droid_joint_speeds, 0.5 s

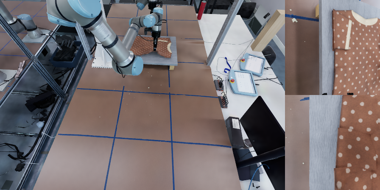R joints 33 -34 91 -118 108 -117, 453 -53 176, -2 -20 -98, 2 98 -20, 12. L joints -52 -94 -108 -139 -140 -75, 411 311 219, -1 -53 -85, -2 -85 53, 36. Camera 418 -1121 1002, -4 57 -82, 100 7 0

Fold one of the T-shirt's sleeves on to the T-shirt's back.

[-0.05, 0.26, -0.27, -0.22, -0.13, -0.01, 1.00, -0.01, 0.04, -0.04, 0.06, 0.00, 0.04, 0.58]
